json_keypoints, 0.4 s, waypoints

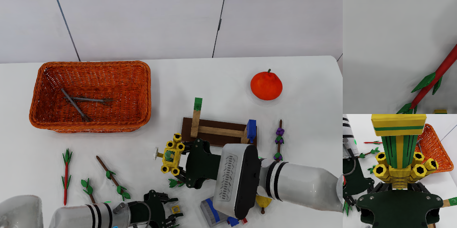R 343 -17 184, 40 72 -56, 91 -23 35, 24. L 287 -15 21, 23 -75 -62, 96 29 0, 29. Camera 110 -6 764, 50 -1 -87, -2 -100 0
{"right": {"points": [294.7, -104.5, 251.5, 322.7, -12.4, 176.6, 362.5, -22.6, 191.8]}, "left": {"points": [259.5, 74.9, 94.8, 310.6, -8.0, 20.6, 264.2, -22.2, 20.4]}}

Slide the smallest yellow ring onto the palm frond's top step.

{"right": {"points": [294.7, -104.4, 251.5, 333.5, -15.2, 180.6, 351.7, -19.9, 187.5]}, "left": {"points": [259.5, 73.9, 87.2, 296.9, -13.9, 13.6, 277.8, -19.7, 13.6]}}
